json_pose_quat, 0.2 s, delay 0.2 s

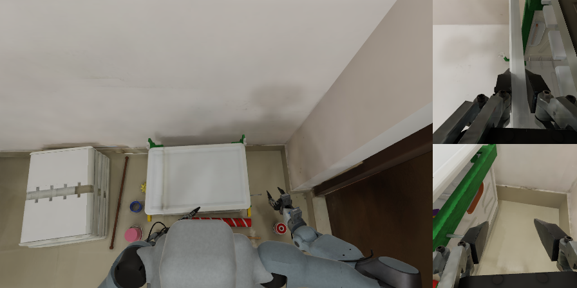R 310 -333 331, 78 26 -57, 31 -95 0, 60. L 215 44 336, 68 -74 0, 0 0 -100, 15. Camera 65 -25 1568, 37 -1 -93, 0 -100 2
{"right": {"position": [0.310, -0.333, 0.331], "rotation": [0.074, -0.875, -0.138, -0.458], "gripper": 0.060}, "left": {"position": [0.215, 0.044, 0.336], "rotation": [0.257, -0.256, 0.658, -0.660], "gripper": 0.015}}

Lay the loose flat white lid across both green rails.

{"right": {"rotation": [0.074, -0.875, -0.138, -0.459], "gripper": 0.061}, "left": {"position": [0.242, 0.044, 0.323], "rotation": [0.252, -0.255, 0.657, -0.663], "gripper": 0.000}}
